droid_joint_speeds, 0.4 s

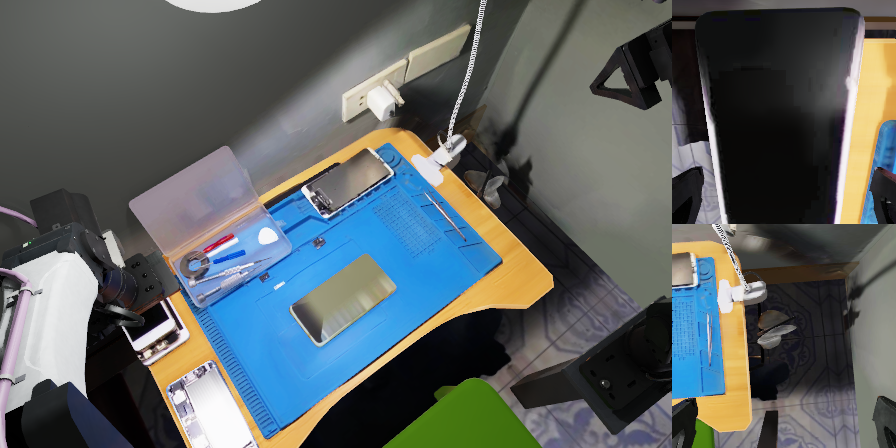R joints -13 75 91 -78 -6 -12, 280 -360 305, 48 -2 -88, 0 -100 2, 90. L joints -5 126 95 -52 -1 -8, 443 277 35, 12 0 -99, 6 -100 1, 87. Camera 130 129 707, 36 -23 -90, -53 -85 0

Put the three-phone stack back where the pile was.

[0.00, 0.00, 0.00, 0.00, 0.00, 0.00, 0.00, 0.00, -0.50, -0.33, -0.17, 0.00, 0.00, 0.03]
